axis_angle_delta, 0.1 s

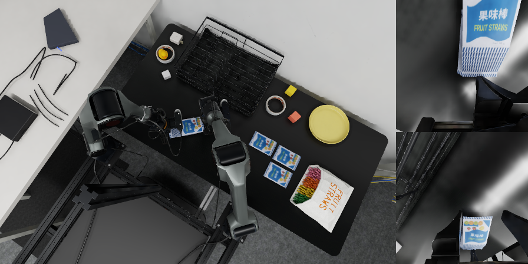R 309 -7 47, 0 -1 -100, -78 -62 1, 84. L 191 139 18, 5 -6 -100, -79 -61 0, 0. Camera 54 -104 1081, 18 11 -98, 48 -88 0

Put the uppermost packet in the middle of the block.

right position: -0.5 0.7 -0.3; rotation: -0.31 0.85 -0.41 1.0; gripper: 8.4
left position: 0.1 -0.2 -0.2; rotation: -0.05 -0.60 -0.80 0.1
